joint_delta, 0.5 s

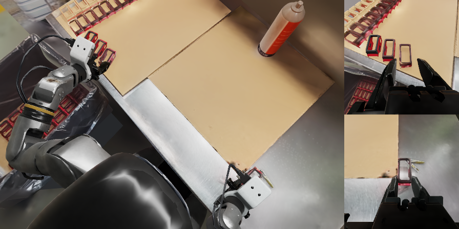R joints -56 -65 113 -44 81 -30 -75, 224 -136 41, 69 -3 -72, -4 -100 1, 27. L joints 33 43 45 -13 -49 44 -12, 170 409 41, 71 26 -65, 36 -93 1, 43. Camera 90 7 693, 18 19 -96, 73 -68 0

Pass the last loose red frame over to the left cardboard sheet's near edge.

R480484493466512511483487 L519509532472475528502507
